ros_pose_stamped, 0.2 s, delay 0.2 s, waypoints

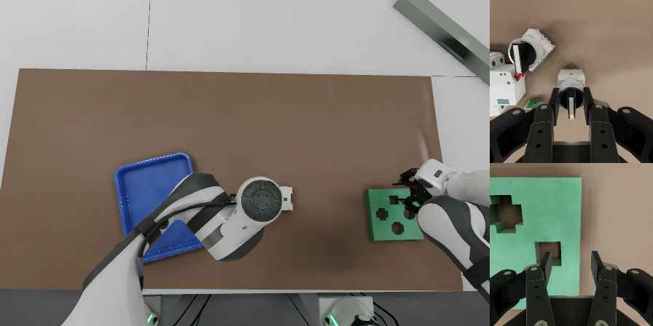R 475 -527 48, 0 0 -100, 100 3 0, 47. L 452 -32 61, 0 -1 -100, -1 100 -1, 29. Camera 461 8 751, 15 -2 -99, 0 -100 2
right_pose: {position: {x: 0.4751, y: -0.5272, z: 0.0476}, orientation: {x: -0.698, y: -0.716, z: 0.001, w: 0.001}}
right_gripper: {position: 0.0470}
left_pose: {position: {x: 0.4525, y: -0.0316, z: 0.0613}, orientation: {x: 0.004, y: -1.000, z: 0.005, w: 0.002}}
left_gripper: {position: 0.0290}

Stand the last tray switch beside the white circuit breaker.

right_pose: {position: {x: 0.4748, y: -0.5270, z: 0.0480}, orientation: {x: -0.696, y: -0.718, z: -0.001, w: 0.001}}
right_gripper: {position: 0.0465}
left_pose: {position: {x: 0.4534, y: -0.0319, z: 0.0581}, orientation: {x: 0.004, y: -1.000, z: 0.004, w: 0.002}}
left_gripper: {position: 0.0439}
